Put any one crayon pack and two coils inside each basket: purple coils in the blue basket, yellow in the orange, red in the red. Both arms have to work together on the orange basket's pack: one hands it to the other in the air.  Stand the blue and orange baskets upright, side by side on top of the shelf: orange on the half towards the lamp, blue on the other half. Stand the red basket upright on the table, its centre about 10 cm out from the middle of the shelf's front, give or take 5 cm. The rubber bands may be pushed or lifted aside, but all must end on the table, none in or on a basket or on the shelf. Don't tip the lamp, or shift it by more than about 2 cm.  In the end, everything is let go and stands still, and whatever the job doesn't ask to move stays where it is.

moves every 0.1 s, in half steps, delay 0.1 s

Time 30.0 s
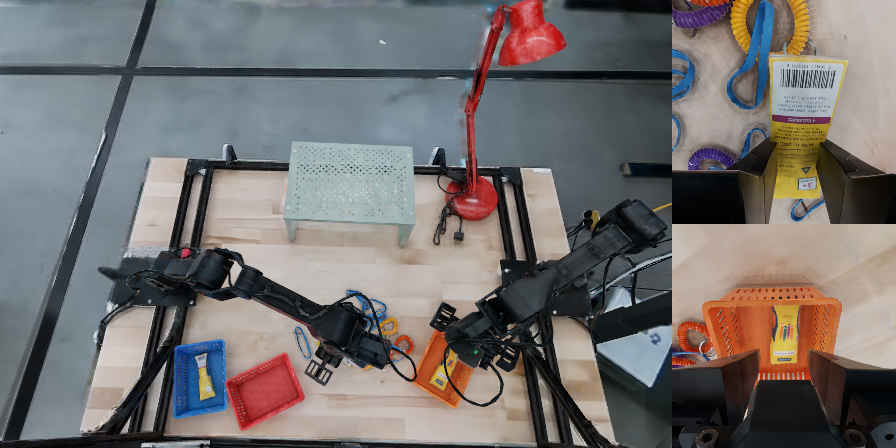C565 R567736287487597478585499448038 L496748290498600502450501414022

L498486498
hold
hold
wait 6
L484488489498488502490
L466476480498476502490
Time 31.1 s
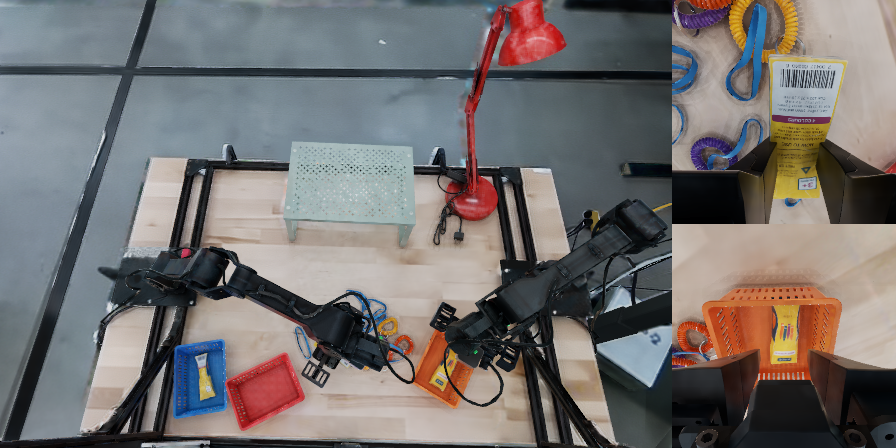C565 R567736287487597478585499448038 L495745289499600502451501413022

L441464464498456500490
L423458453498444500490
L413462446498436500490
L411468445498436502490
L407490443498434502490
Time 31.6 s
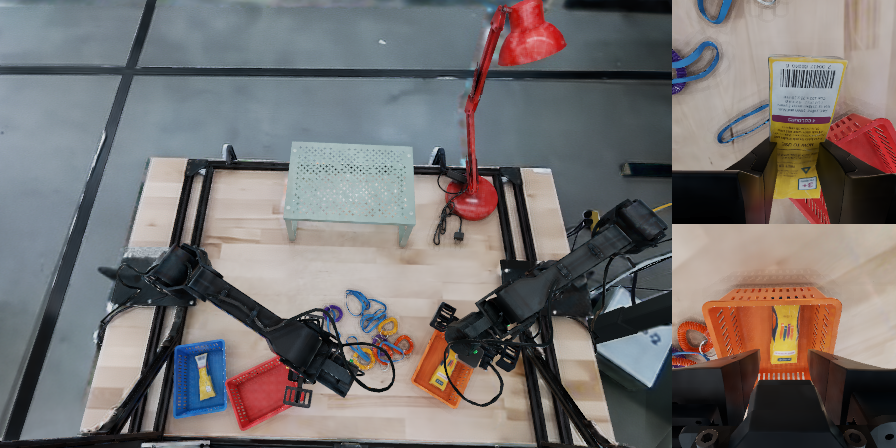C565 R567736287487597478585499447038 L478735279499600501491501400022

L404510440498432502490
L416548448500442502490
L429574454500450500490
L459580473500472500490
L483572487498488500490
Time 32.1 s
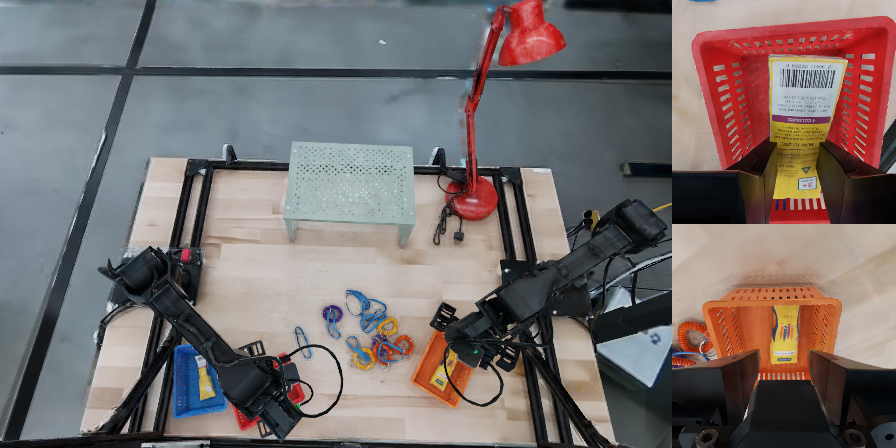C565 R567736287487597478585499447038 L458744266499600502540502408022

L499554496
L500540498
L500518498
L502508500
hold
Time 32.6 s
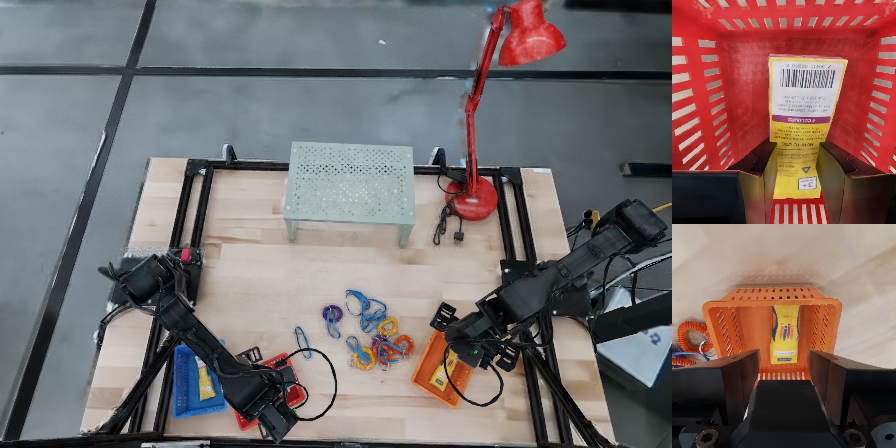C565 R567736287487597478585499447038 L456754266499600501542502409022

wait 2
L500498500500500500519
L498498500500500500519
L500496500500500500516
L500494500
L503474504
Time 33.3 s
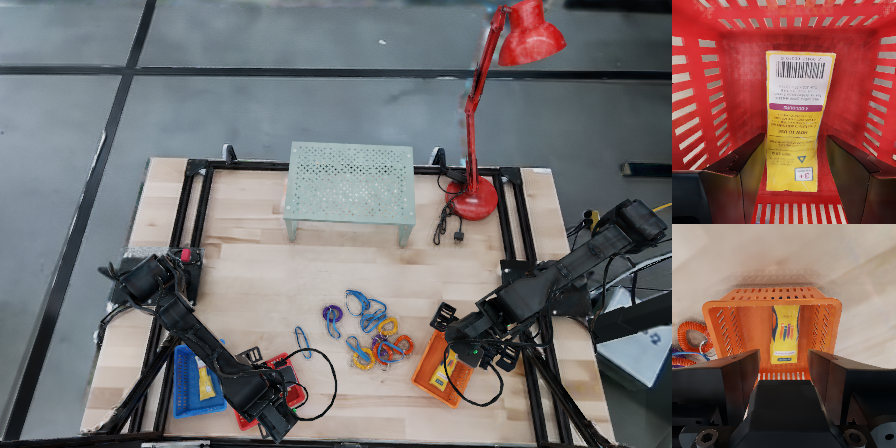C565 R567736287487597478585499447038 L456754266499600501542502409039

L505452503500502498500
L529430525500518498500
L551418550502532500500
L578438574502548500500
L588462584502556498500
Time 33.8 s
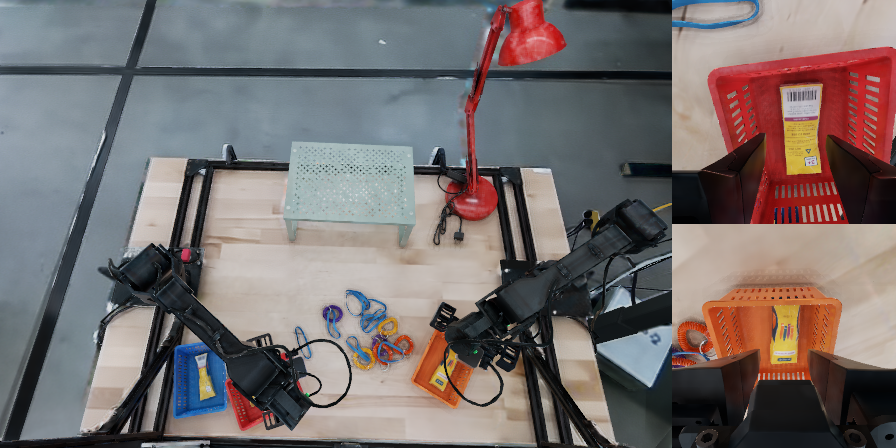C565 R567736287487597478585499447038 L464740272498600502529502404039

L597492588500560498500
L595510589502560500500
L591526588502558500500
L586532582502556498500
L566528561500542498500
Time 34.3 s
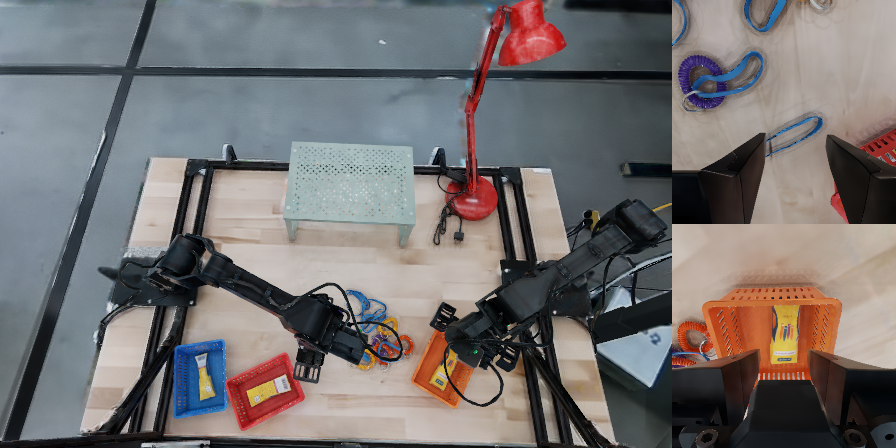C565 R567736287487597478585499447038 L487741294498600501478501402039

L548520542500530500500
L524510518500514500500
L507502507
hold
hold
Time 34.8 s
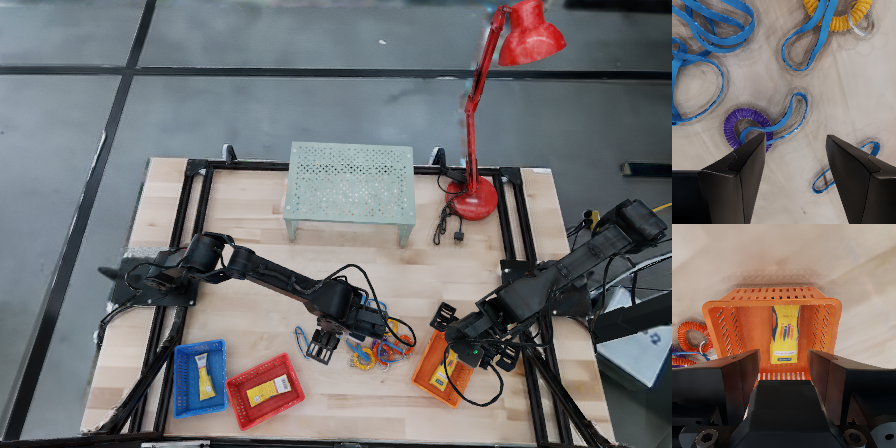C565 R567736287487597477585499447038 L494745301498600501461500408039

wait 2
L508508497502514500491
L511518492502526500491
L514536489500534500494
L516548489500536500500
L511544492500522500500
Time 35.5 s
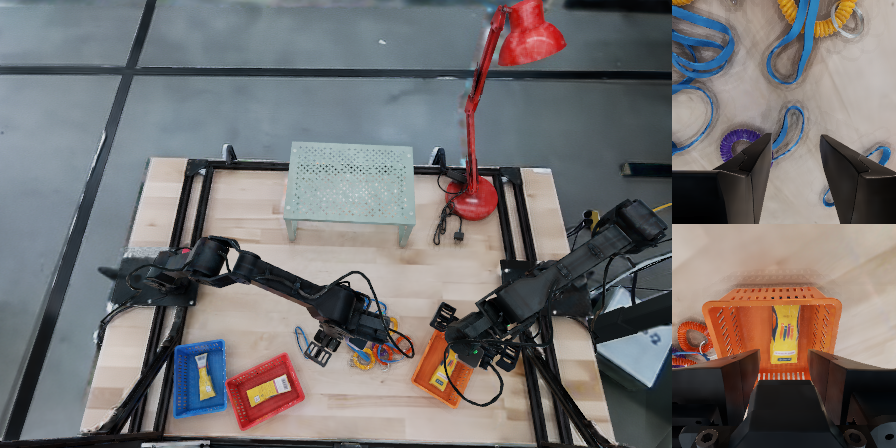C565 R567736287487597477585499447038 L496750300498600501446500416031

L504536497500508500500
L500518500
L500508500
hold
hold
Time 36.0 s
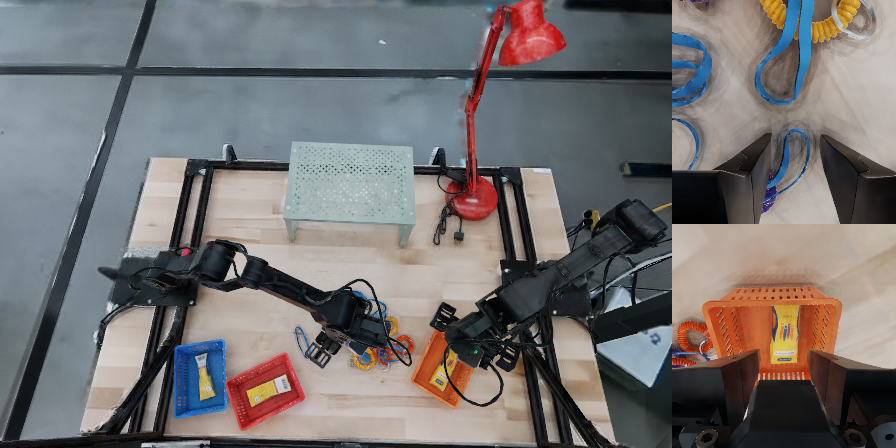C565 R567736287487597477585499447038 L497756299498600501441500419031

hold
L500500498500500500469
L500500500500500500469
L500500500500500500482
L500500500500500500492
L500500498500500500493
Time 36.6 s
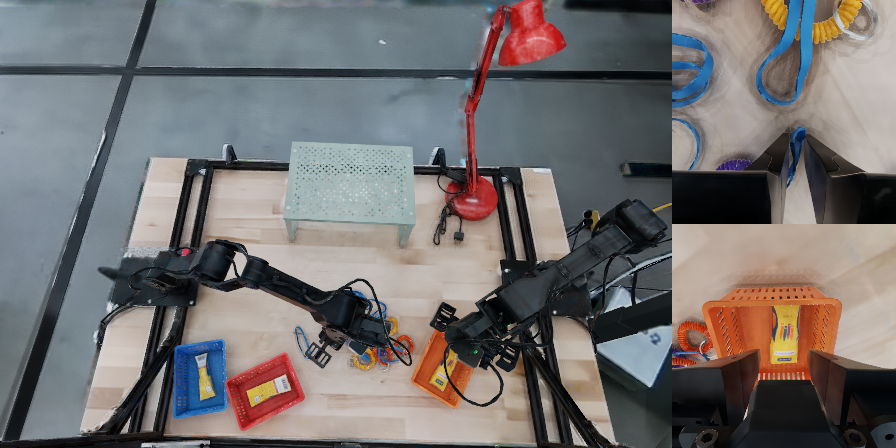C565 R567736287487597477585499447038 L497756299499600501441500419009

L500500500500500500493
hold
L497476492
L495452483
L491466447
L483492418
L486522433
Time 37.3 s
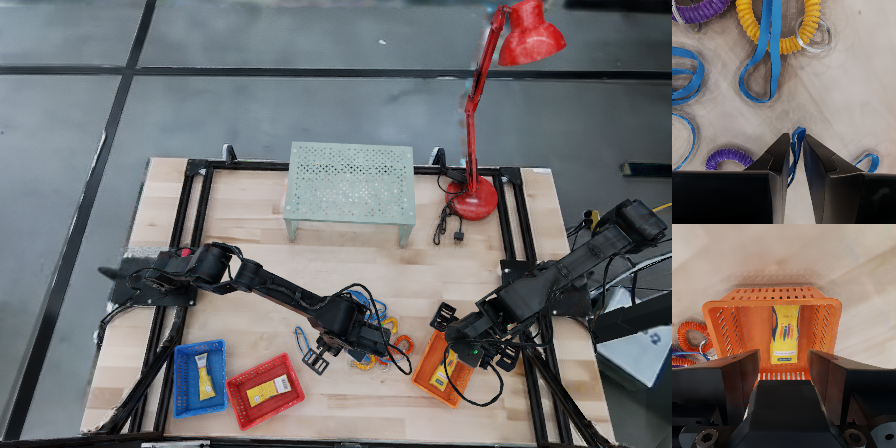C565 R567736287487597477585499447038 L496750292498600501440500420008

L497536470
L502526498
L500508498
hold
hold
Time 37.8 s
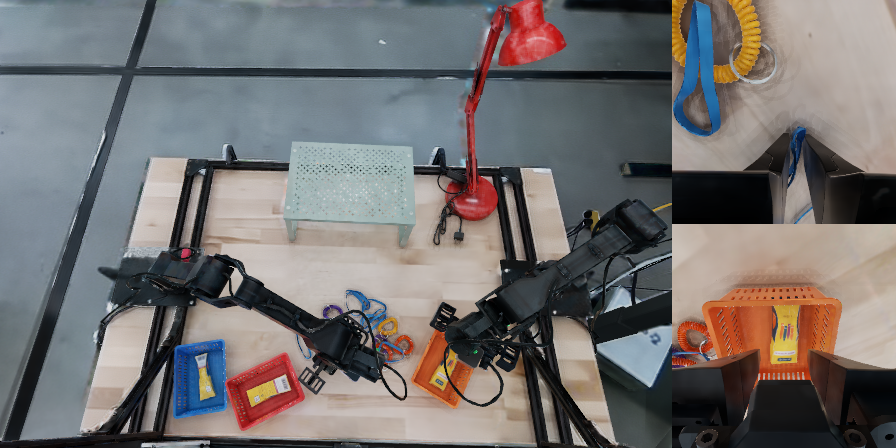C565 R567736287487597477585499447038 L494756286498600502440500420008

hold
L500496500500500500523
L502494500500500500523
L501474508500498500518
L499454516500496500500
L497454562500486500500
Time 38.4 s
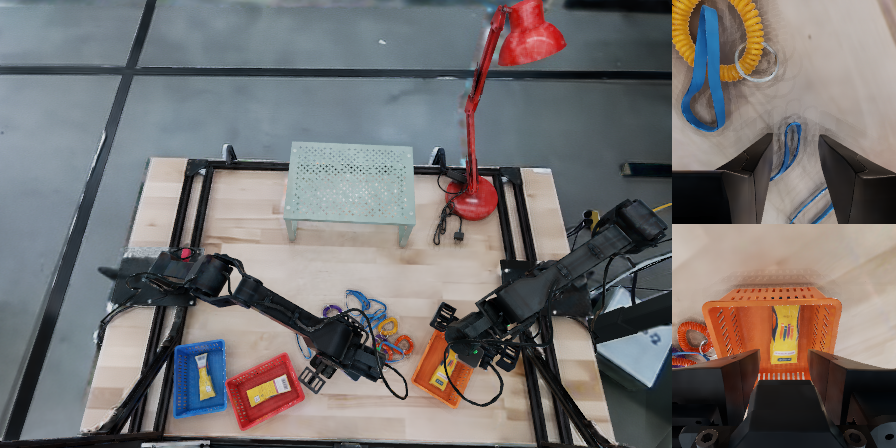C565 R567736287487597478585499447038 L494753287498600501441500419029

L496466604500478500500
L494482625500472500500
L493488623500472500500
L494492594500480500500
L496494568500486500500
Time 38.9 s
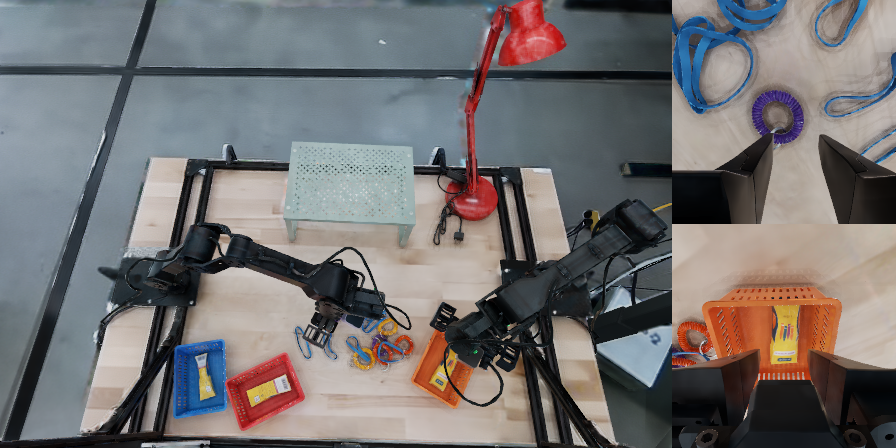C565 R567736287487597478585499447038 L493745312498600501458500409029

L497496531500494500500
L500498510
hold
hold
hold
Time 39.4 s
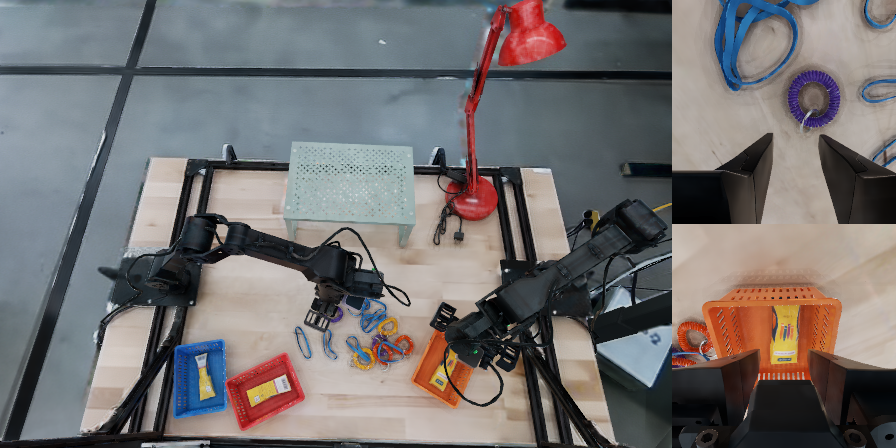C565 R567736287487597478585499447038 L493745318498600501462500407029

hold
L513514496500500500493
L529526491500502500493
L531538490500502500495
L525546492
L513540494
L506530497
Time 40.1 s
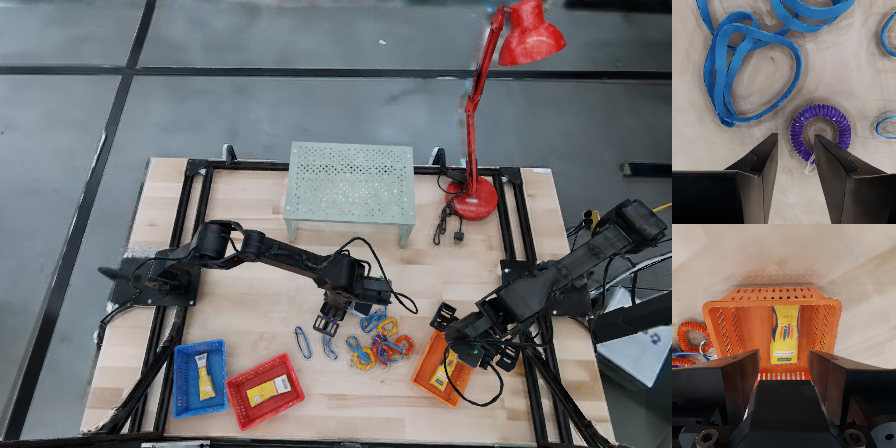C565 R567736287487597478585499447038 L498753316498600501461500408023

L500516500
L498508500
hold
hold
hold
L500500500500500500478
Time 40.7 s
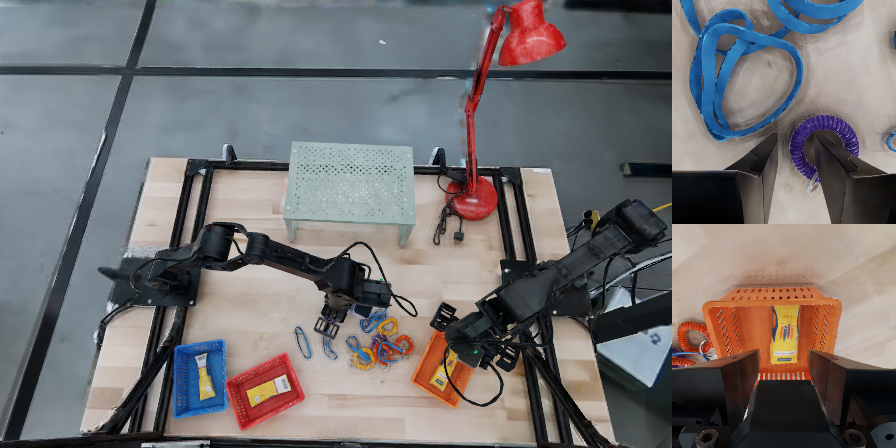C565 R567736287487597478585499447038 L498756316498600501461500408023

L500500500500502500478
L500500500500500500489
hold
hold
hold
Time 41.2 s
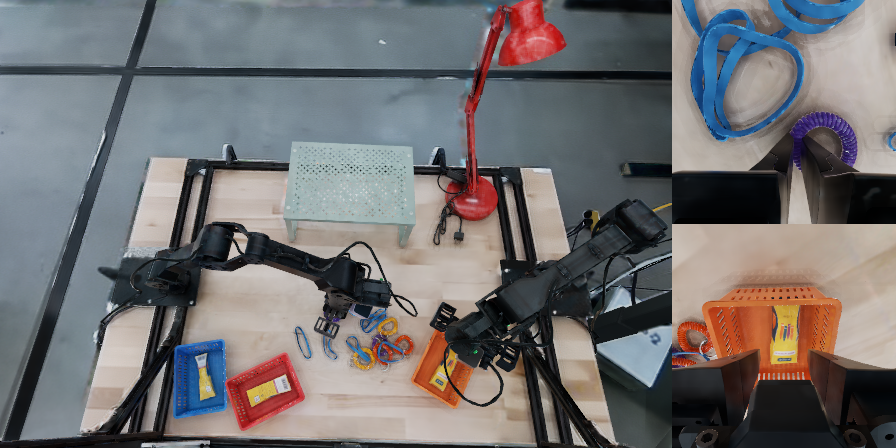C565 R567736287487597478585499447038 L498756316498600501461500408004

L495472497
L489446494
L454430470
L420428451
L397442435
L390450432
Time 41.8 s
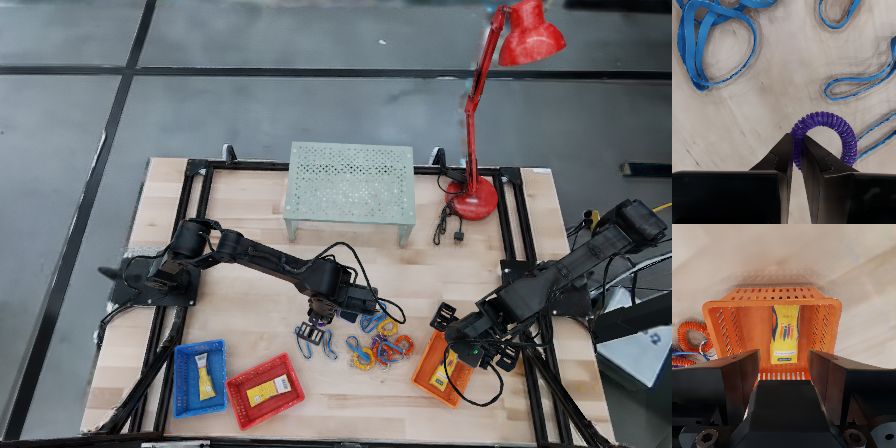C565 R567736287487597478585499447038 L487742309498600501460501408004

L382462430498500502497
L382468428
L382480428
L380490428
L379504426
